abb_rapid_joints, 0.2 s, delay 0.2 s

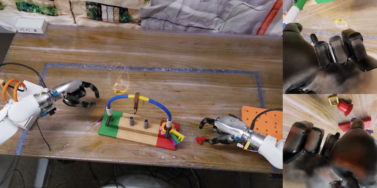R joints -62 -60 -9 -77 -22 54 7, 444 -253 71, -3 61 -79, -89 -37 -26, 43, tips -4 -135 245, -3 -190 246, 9 -146 145, 33 -145 138, 48 -147 128. L joints 45 66 31 -88 -16 -25 -20, 519 189 154, -14 -78 -61, 99 -13 -6, 26, tips -36 151 231, -36 186 231, -13 155 133, 7 158 128, 24 168 121. Camera -8 -32 1105, 51 4 -86, 8 -100 0
T_ROB_R: MoveAbsJ [-61.5,-59.9,-9.2,-76.9,-22.5,53.6,6.8], vmax, fine, tool0;
T_ROB_R: g_MoveTo 42.8;
T_ROB_R: Set_thumb [-4.0,-135.4,245.2];
T_ROB_R: Set_index [-3.2,-190.2,245.9];
T_ROB_R: Set_middle [9.0,-145.7,144.6];
T_ROB_R: Set_ring [32.9,-145.4,137.7];
T_ROB_R: Set_little [48.2,-147.3,128.2];
T_ROB_L: MoveAbsJ [44.9,66.0,31.4,-87.7,-15.8,-25.5,-20.4], vmax, fine, tool0;
T_ROB_L: g_MoveTo 26.5;
T_ROB_L: Set_thumb [-36.2,151.0,231.1];
T_ROB_L: Set_index [-35.7,185.6,230.6];
T_ROB_L: Set_middle [-13.0,155.3,133.2];
T_ROB_L: Set_ring [7.2,158.4,128.2];
T_ROB_L: Set_little [23.7,168.3,120.8];

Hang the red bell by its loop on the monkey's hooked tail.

T_ROB_R: MoveAbsJ [-65.1,-63.2,-6.0,-87.3,-27.4,45.2,9.6], vmax, fine, tool0;
T_ROB_R: g_MoveTo 46.4;
T_ROB_R: Set_thumb [-3.9,-135.6,245.1];
T_ROB_R: Set_index [-3.2,-189.8,245.8];
T_ROB_L: g_MoveTo 28.8;
T_ROB_L: Set_thumb [-36.0,151.6,230.9];
T_ROB_L: Set_index [-35.4,184.8,230.4];
T_ROB_L: Set_middle [-12.9,155.2,133.3];
T_ROB_L: Set_little [23.7,168.4,120.8];
